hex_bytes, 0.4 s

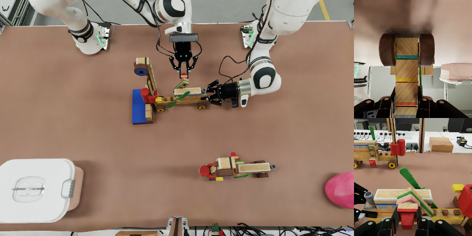R 17 754 497, 3 51 -86, -100 -4 -5, 31. L 113 836 435, -97 25 -5, 5 -1 -100, 32. Camera 933, -2 94 35, 100 2 0

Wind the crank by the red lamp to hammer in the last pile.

6E074B8A9800800800FF4800800800800800800FF5
